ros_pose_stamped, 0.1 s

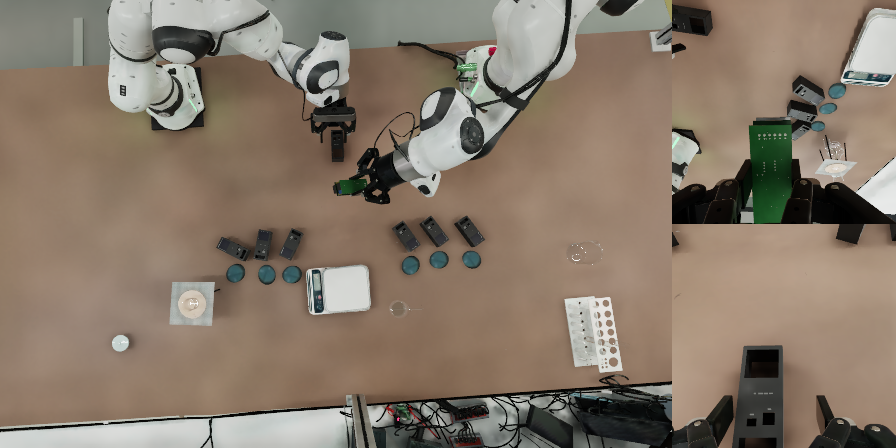R 151 -13 48, 57 -5 -82, -4 -100 3, 74. L 368 31 384, 9 -61 -79, 99 15 0, 35. Camera 584 -39 1525, -11 1 -99, 7 100 0
right_pose: {position: {x: 0.1513, y: -0.0129, z: 0.0477}, orientation: {x: 0.953, y: -0.016, z: 0.301, w: 0.019}}
right_gripper: {position: 0.0744}
left_pose: {position: {x: 0.3682, y: 0.0306, z: 0.3838}, orientation: {x: 0.617, y: 0.717, z: -0.212, w: 0.245}}
left_gripper: {position: 0.0346}

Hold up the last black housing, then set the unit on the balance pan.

right_pose: {position: {x: 0.1589, y: -0.0006, z: 0.0305}, orientation: {x: 0.954, y: -0.018, z: 0.300, w: 0.006}}
right_gripper: {position: 0.0742}
left_pose: {position: {x: 0.3683, y: 0.0306, z: 0.3838}, orientation: {x: 0.618, y: 0.716, z: -0.212, w: 0.246}}
left_gripper: {position: 0.0000}
